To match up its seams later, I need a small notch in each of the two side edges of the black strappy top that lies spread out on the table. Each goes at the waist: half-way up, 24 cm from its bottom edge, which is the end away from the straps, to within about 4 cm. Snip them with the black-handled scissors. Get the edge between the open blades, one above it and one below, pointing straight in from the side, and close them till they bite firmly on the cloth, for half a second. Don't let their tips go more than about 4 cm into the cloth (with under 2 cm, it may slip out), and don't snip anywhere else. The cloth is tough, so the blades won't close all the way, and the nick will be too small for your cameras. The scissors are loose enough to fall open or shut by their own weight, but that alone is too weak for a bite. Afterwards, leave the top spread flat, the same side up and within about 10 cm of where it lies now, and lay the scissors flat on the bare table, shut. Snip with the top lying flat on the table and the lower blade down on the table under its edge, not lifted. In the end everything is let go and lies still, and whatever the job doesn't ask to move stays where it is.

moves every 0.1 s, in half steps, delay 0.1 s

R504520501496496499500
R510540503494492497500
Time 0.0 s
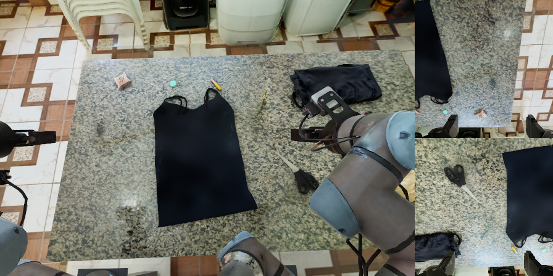C566 R564650321496588547400497496088 L397648318501588547400501499088

R523586507487486496500
R532622510481478492500
R542660513475472491494
R548686514470468490494
R552702515468464488491
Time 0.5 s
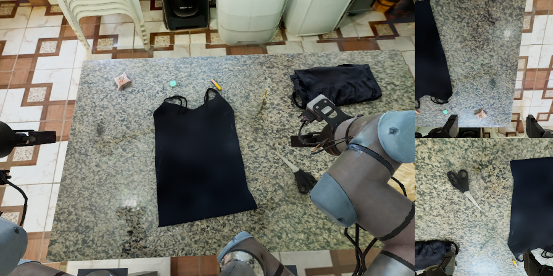C566 R567663322495592540401499488088 L397648318501588547400501499088

R554712515466462486490
R554716515466462486493
R554718515464462487494
R554718515464462487494
R554718515464462487495
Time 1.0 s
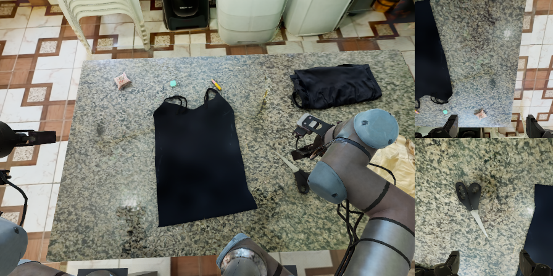C566 R576695325495597522405502469077 L397648318501588547400501499088

R552706513466464488495
R548692512468466490500
R540656509475472491500
R531624506481478492500
R521582503487486496500
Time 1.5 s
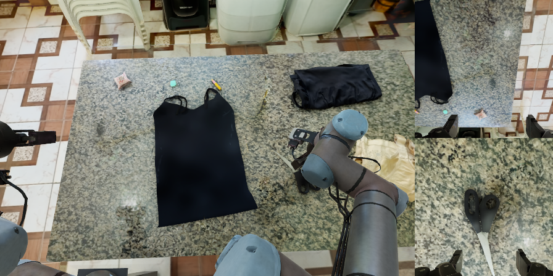C566 R583724327498600504412501452071 L397648318501588547400501499088

R512550502492490497500
R506526501496494499500
R502514500
R502506500
hold
